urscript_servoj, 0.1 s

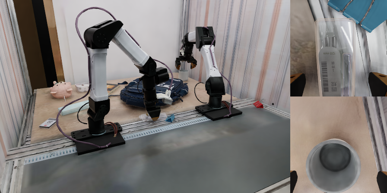R joints -17 133 120 -56 0 -3, 514 -465 96, 34 -11 -93, -26 -96 2, 93. L joints -80 93 48 -39 4 24, 40 31 20, -4 -12 -99, -97 26 0, 72. Camera -761 425 457, 85 -38 -36, -41 -91 0
servoj([-0.2985, 2.3197, 2.0899, -0.9740, -0.0071, -0.0475]) # right
rq_move(0) # right
servoj([-1.3919, 1.6205, 0.8368, -0.6754, 0.0639, 0.4233]) # left
rq_move(56) # left

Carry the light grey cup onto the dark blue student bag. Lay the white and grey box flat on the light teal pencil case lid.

servoj([-0.2971, 2.3154, 2.0859, -0.9613, -0.0149, -0.0510]) # right
servoj([-1.3917, 1.6212, 0.8362, -0.6673, 0.0658, 0.4022]) # left
rq_move(59) # left
